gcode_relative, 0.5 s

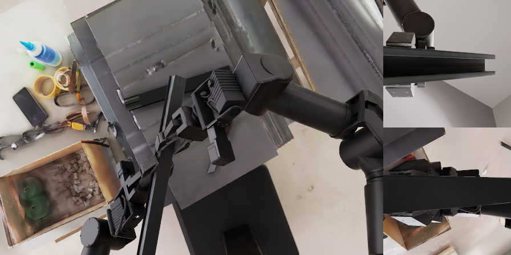R 395 72 403, -29 79 -54, 41 61 68, 37. L 361 101 399, 47 -78 42, 42 62 67, 37. Camera 395 -21 1116, 3 3 -100, -35 -94 -4

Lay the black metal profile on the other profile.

T1 G91 G1 X0.0 Y0.7 Z0.1 A0.0 B0.0 C0.0 S24.5
T2 G91 G1 X0.0 Y-0.7 Z0.3 A-0.2 B0.4 C-0.1 S65.6
